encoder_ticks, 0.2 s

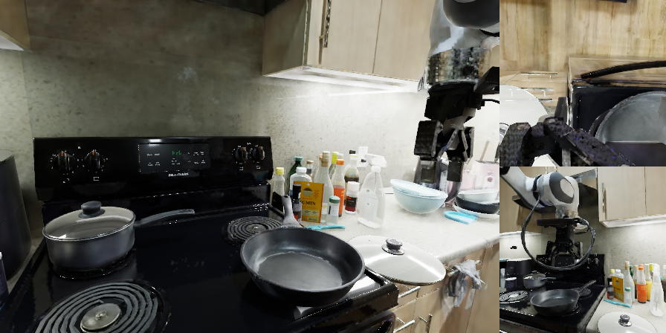R joints -1 -21 -5 -131 2 105 -8, 415 -28 314, -9 7 -99, -6 100 7, 88. Camera 165 474 422, 88 -43 -20, -43 -90 3
2038,1807,1997,556,2069,3239,1954,88

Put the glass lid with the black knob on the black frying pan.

2015,1959,1951,660,2048,3296,1861,88
